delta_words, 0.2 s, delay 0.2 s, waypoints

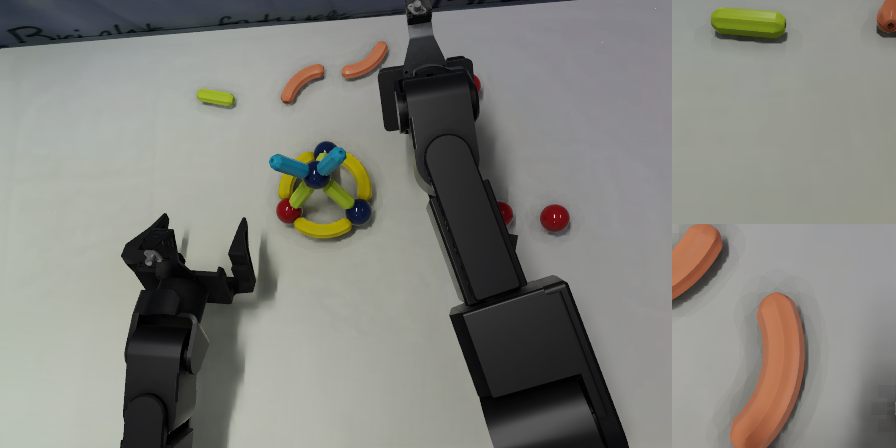R 23 671 337, -6 83 55, 99 0 11, 51. L -250 687 173, 7 38 92, 100 1 -8, 99. Camera 752, -12 96 24, 99 12 0

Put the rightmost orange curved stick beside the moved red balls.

R left 5 down 38 away 27 tipnear 2 close 1 L left 2
